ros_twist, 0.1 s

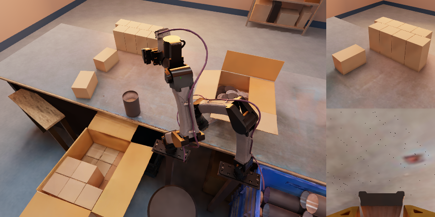R 205 66 38, 33 -23 -91, 61 79 2, 24. L 158 328 534, 74 65 -15, 66 -75 0, 92. Camera -488 50 975, 60 23 -77, 36 -93 0

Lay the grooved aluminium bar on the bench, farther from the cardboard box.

right_twist: {linear: {x: 0.010, y: 0.133, z: 0.025}, angular: {x: 0.01, y: 0.01, z: -0.18}}
right_gripper: {position: 0.012}
left_twist: {linear: {x: -0.001, y: 0.008, z: 0.000}, angular: {x: 0.00, y: 0.00, z: 0.00}}
left_gripper: {position: 0.093}
